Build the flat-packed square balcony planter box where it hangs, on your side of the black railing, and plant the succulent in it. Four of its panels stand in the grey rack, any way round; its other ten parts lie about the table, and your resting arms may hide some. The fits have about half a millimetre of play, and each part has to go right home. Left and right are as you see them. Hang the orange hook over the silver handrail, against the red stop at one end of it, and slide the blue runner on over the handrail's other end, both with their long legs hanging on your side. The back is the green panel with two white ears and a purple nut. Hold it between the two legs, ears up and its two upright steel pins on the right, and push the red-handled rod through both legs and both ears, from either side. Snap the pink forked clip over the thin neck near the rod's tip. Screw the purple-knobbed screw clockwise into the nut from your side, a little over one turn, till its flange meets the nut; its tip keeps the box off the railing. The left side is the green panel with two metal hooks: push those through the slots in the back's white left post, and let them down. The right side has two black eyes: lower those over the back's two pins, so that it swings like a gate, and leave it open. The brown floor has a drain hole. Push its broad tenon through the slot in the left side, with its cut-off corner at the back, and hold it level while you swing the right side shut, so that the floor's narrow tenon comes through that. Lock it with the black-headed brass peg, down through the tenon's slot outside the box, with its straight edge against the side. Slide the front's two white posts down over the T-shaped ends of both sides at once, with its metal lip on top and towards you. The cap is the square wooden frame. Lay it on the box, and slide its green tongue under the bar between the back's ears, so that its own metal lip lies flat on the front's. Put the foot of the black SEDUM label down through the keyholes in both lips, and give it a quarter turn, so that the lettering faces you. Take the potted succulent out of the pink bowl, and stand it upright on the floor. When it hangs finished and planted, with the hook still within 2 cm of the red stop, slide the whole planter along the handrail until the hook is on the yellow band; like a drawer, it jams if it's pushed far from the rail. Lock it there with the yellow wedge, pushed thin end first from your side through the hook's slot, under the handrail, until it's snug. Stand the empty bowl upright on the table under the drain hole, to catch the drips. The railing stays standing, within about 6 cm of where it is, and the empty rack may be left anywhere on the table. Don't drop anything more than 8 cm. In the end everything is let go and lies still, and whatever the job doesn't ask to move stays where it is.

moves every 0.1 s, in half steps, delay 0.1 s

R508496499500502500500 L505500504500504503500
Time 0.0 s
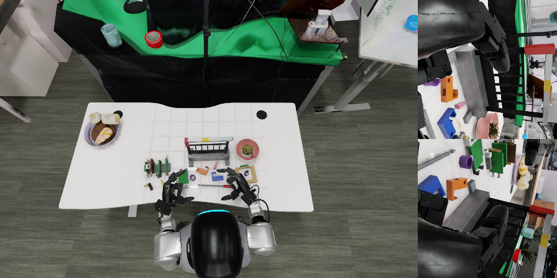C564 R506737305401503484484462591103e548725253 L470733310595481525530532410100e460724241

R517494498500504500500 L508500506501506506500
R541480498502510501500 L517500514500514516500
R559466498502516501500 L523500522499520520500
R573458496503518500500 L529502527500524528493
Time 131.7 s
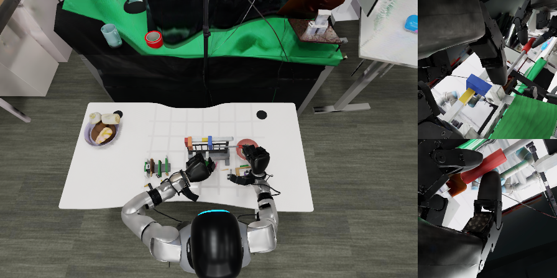C564 R533727348448518584506403525012e553720274 L490721330498562579400503496064e432696277

L498494514
L499490523
L499492520
L500494516
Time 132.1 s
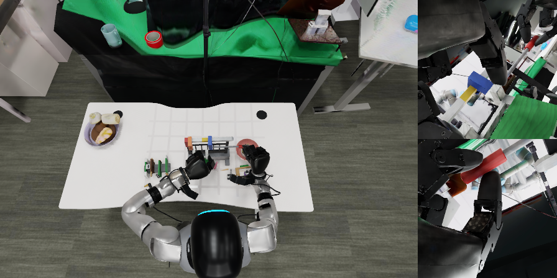C564 R533727348448518584506403525012e553720274 L489721332499563577400503496064e433696278

L500494516
L502494517
L502496517
L502496517
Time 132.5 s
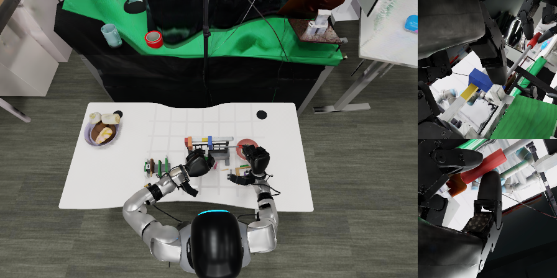C564 R533727348448518584506403525012e553720274 L489720335499564577400503496064e434695279

L500494516
L503494513
L505496509
L505496507
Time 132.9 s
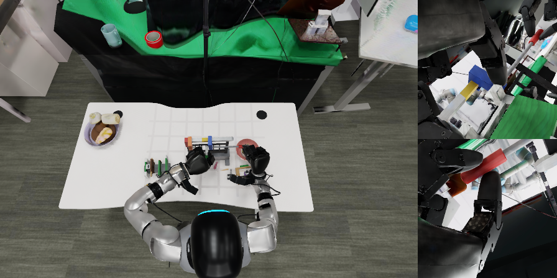C564 R533727348448518584506403525012e553720274 L489720337499564577400503496064e434695280

L502494504
L503494503
L503494503
L502496501
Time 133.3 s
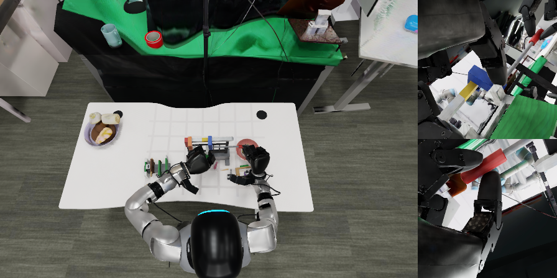C564 R533727348448518584506403525012e553720274 L490720337499564577400503496064e435695281

hold
hold
hold
L500498500
L500498500503500500490
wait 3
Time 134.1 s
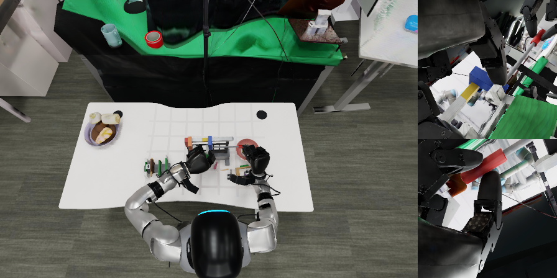C564 R533727348448518584506403525012e553720274 L490720337499563578400503496064e435695281

hold
hold
hold
hold
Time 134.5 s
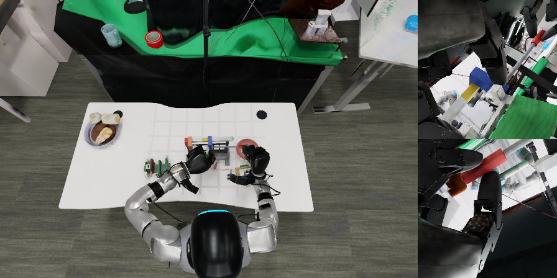C564 R533727348448518584506403525012e553720274 L490720337499563578400503496064e435695281

L498502499
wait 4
R493500499
R487500497
R481498497500502497491
R481496497
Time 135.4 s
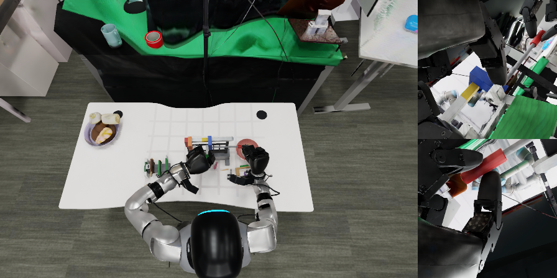C564 R532727348448518584506403525012e553720273 L490720337499562578400503496064e435695281

R483496499
R484498497500502497491
R481498497
R486498498501502496491
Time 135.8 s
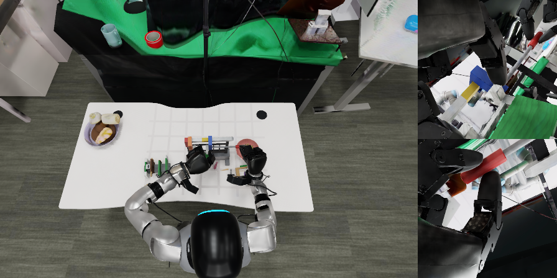C564 R529727348450519584505403525012e551721272 L490720337499562578400503496064e435695281

R491498498
R496500499
hold
hold
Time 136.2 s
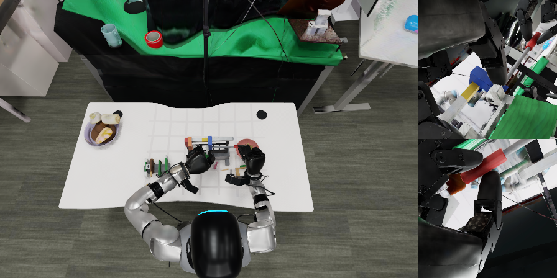C564 R528726348451519585504403525012e551722272 L490720337499562578400503496064e435695281

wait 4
R492500501
R484500500
R472500500500502500491
R466500500
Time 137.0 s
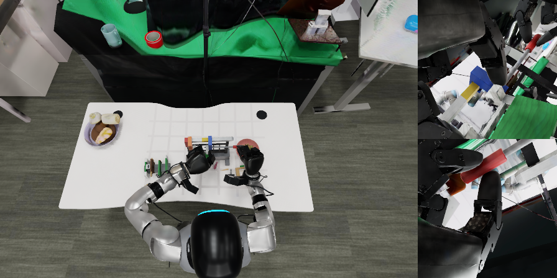C564 R526727348451520585504403525012e550722272 L490720337499562578400503496064e435695281

R463500500
R466498500
R463496500
R463496500502500501491
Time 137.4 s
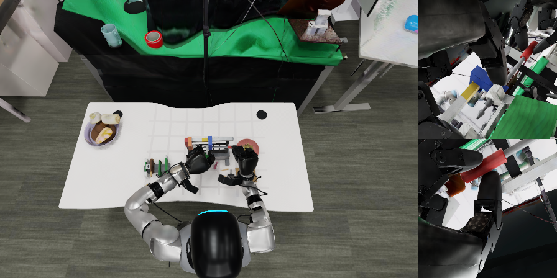C564 R520727348452520585505403525012e546723272 L490720337499562578400503496064e435695281

R473496501
R479496500
R480496502
R477496502
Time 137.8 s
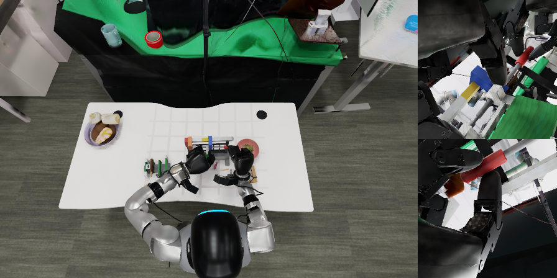C564 R517727348452520586505403525012e543723272 L490720337499562578400503496064e435695281

R479496500
R477498499
R474498499
R474498499
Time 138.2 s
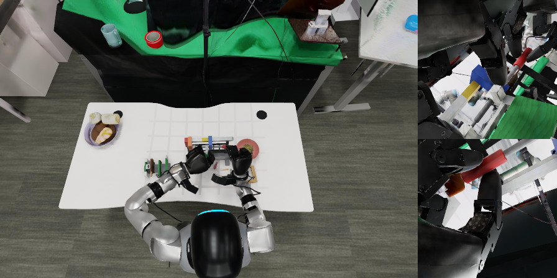C564 R515727348454519587506403525012e542723272 L489720337498562578400503496064e435695281

R477498499
R486498498
R490498499
R491498498
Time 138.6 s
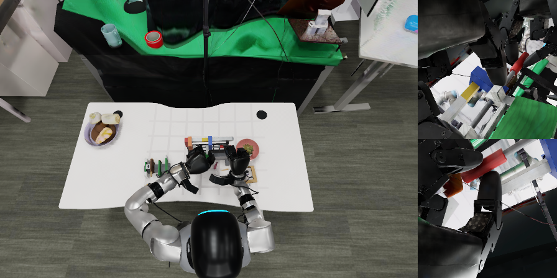C564 R512727348453519586506403525012e541723273 L490720337499562578400503496063e435695281

R493498499
R493498499
R493498499
R493498499
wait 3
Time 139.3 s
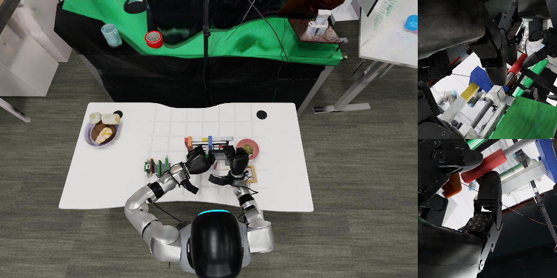C564 R512727348452519586505403525012e540723273 L490720337499562578400503496063e435695281

hold
R493500499500502500491
R486500498
R480500499500506500491
R478500498
R487500500
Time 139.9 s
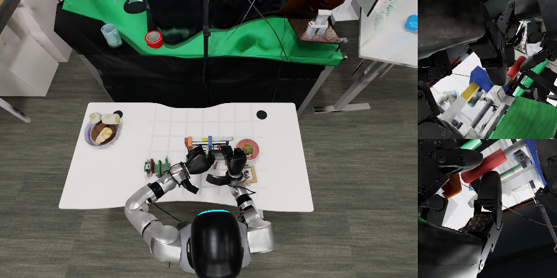C564 R509727348453519586506403525012e539724273 L490720337499562578400503496063e435695281

R490500499498504499491
R487500500
R486500498
R486500498500504497491
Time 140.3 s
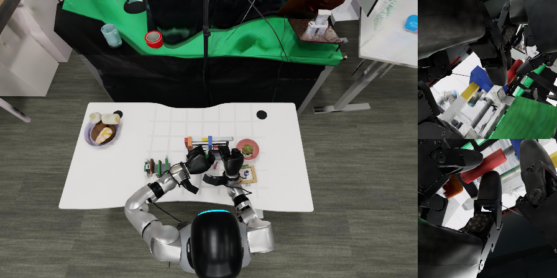C564 R506727348454520587507403525012e536724272 L490720337499562578400503496063e435695281

R483500499
R484500497
R491502498
hold
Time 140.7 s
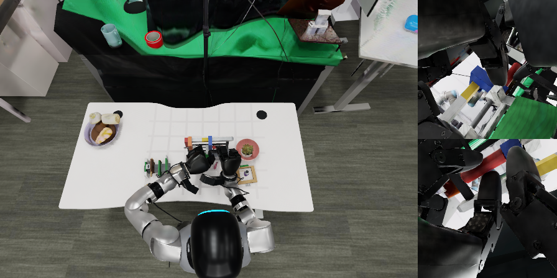C564 R504727347456520588506404526012e534724272 L490720337499562578400503496063e435695281

hold
hold
R497502500500500500514
R497502500500500500514
